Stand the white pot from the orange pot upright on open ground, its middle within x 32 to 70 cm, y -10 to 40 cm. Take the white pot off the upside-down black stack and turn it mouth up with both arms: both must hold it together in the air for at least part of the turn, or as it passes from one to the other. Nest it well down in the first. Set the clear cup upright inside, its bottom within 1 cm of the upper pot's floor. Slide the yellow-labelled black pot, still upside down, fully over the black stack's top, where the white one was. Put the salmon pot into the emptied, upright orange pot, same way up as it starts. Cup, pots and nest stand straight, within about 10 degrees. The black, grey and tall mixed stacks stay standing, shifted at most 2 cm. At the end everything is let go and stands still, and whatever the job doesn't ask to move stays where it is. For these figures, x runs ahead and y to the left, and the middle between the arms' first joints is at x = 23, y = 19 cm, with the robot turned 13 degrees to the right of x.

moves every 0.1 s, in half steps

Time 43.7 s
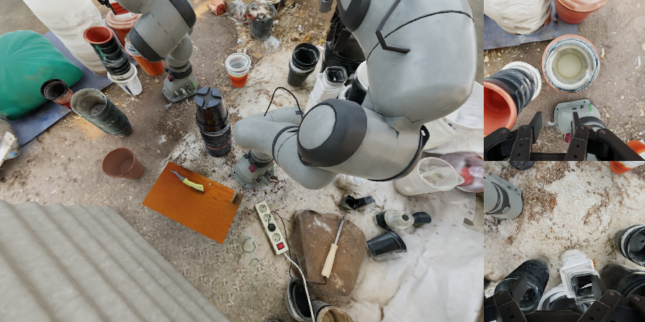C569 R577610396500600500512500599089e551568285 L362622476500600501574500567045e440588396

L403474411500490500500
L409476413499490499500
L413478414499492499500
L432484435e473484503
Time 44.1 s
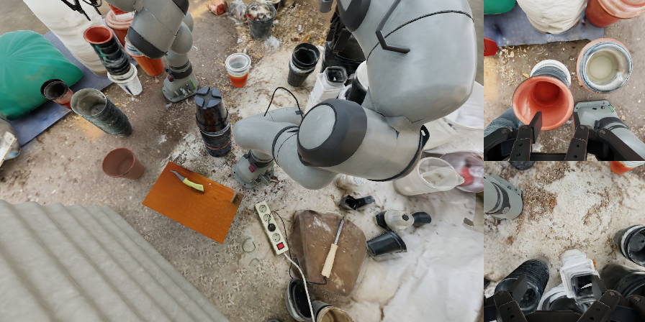C569 R577610396500600500512500599089e551568285 L344617458500600500569500572045e438584397

L450488451500498500500e476490500
L476494478
L493498490
hold
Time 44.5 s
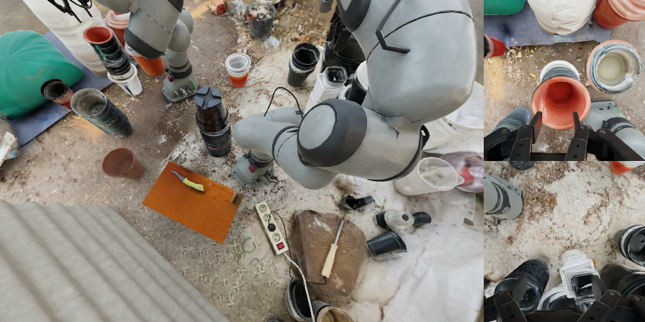C569 R577610396500600500512500599089e551568285 L339616454500600501569499572045e436584397

hold
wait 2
L501524499500500506500
L506548497502500513500
L510570498504500517500
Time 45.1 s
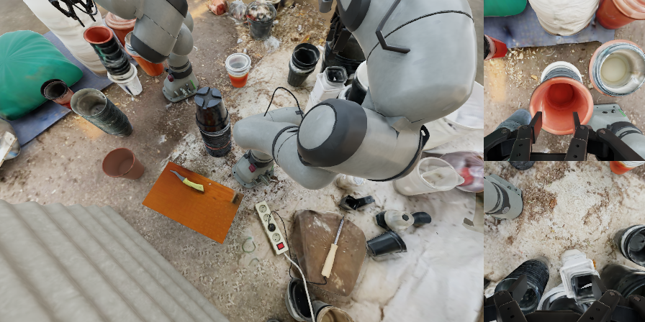C569 R577610396500600500512500599089e551568285 L340622454495600501569503572045e439588396

L510572495506500517500
L500562500503500511500
L496554502
L492548503
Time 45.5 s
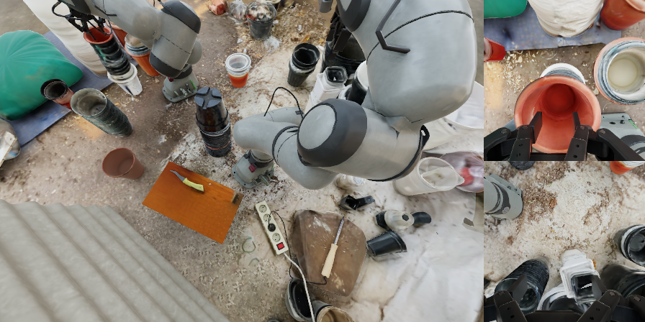C569 R577610396500600500512500599089e551568285 L340634453489599503569506572045e446598393

L492544503
L496526502501500501540
L497508500501500501540
L499496499499500501540
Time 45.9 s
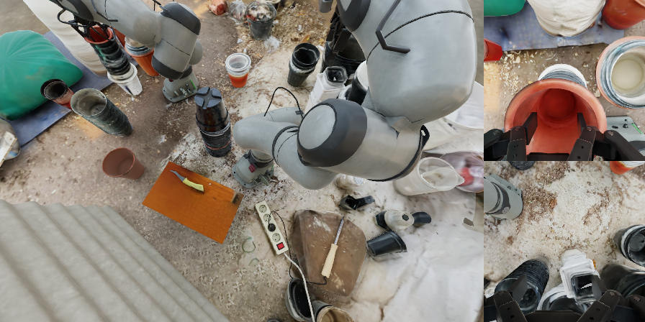C569 R577610396500600500512500599088e551568285 L340639453489599503569506572059e447599393

L500498500499500501530e507492507
L500500500500500500528e507492507
L500500500500500500528
L503478500500500500528
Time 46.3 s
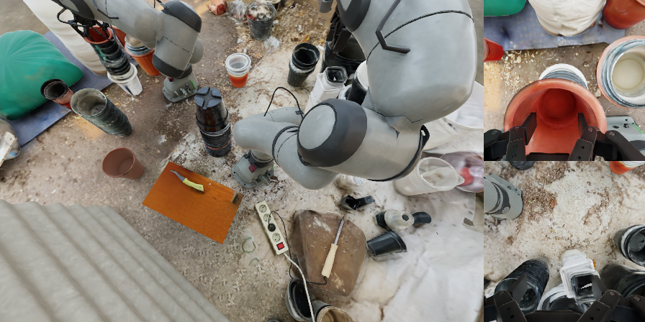C569 R577610396500600500512500599088e551568285 L340638453488599503569506572060e447598393

L504456501500500500528
L510428498500500500528
L511418497499500499528
L513408498499500499528
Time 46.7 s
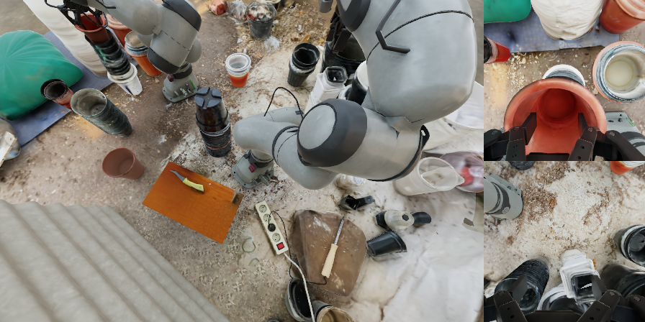C569 R577610396500600500512500599088e551568285 L341624453487599503568507573060e446595394

L513406498500500497528
L511422500501500499528
L508444500501500499528
L504476501500500500528
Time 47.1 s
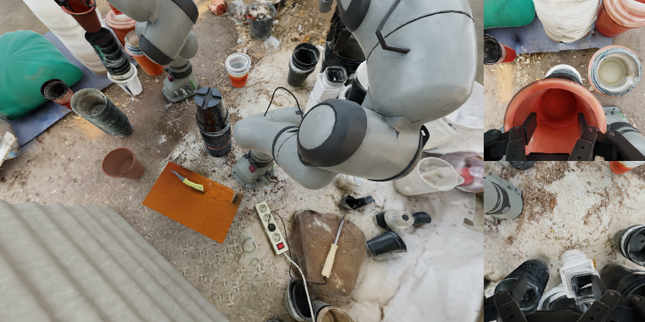C569 R577610396500600500512500599088e551568285 L343610453488599503568506573060e444589396

L501492501499502499528
L500500500499502499528
L500500500500500500528
L500500500500500500528
L500500500500500500528
L495492479500486500528
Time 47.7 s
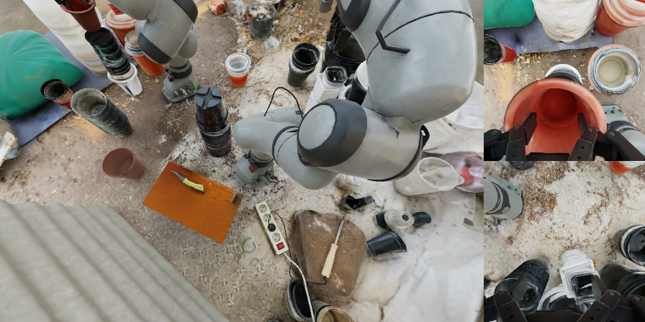C569 R577610396500600500512500599088e551568285 L343609452488599503567506574060e444588397

L488482459501474499528
L483484433500464497528
L480492424498456496528
L478504420498454496528
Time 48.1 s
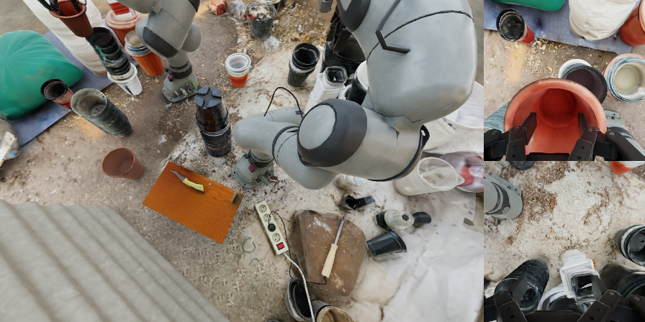C569 R577610396500600500512500599088e551568285 L340607438490599499544505590060e447585401

L477504422500454497528
L477508419501454499528
L478510417500454497528
L478518412500454497528
